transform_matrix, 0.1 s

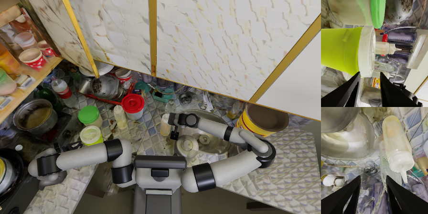R 322 -105 274, 41 -9 -91, 22 98 0, 43. L 206 487 167, 83 -49 -25, 22 -12 97, 32. Camera -149 10 1167, 54 -1 -84, 1 -100 2
right matrix: -0.885 0.220 0.411 0.322 0.200 0.976 -0.091 -0.105 -0.421 0.001 -0.907 0.274; gripper: 0.043
left matrix: 0.507 0.217 0.834 0.206 0.862 -0.116 -0.494 0.487 -0.010 0.969 -0.246 0.167; gripper: 0.032

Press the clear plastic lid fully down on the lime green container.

right matrix: -0.885 0.220 0.411 0.322 0.200 0.975 -0.091 -0.105 -0.421 0.001 -0.907 0.274; gripper: 0.044
left matrix: 0.510 0.268 0.817 0.210 0.860 -0.155 -0.486 0.487 -0.004 0.951 -0.310 0.191; gripper: 0.028
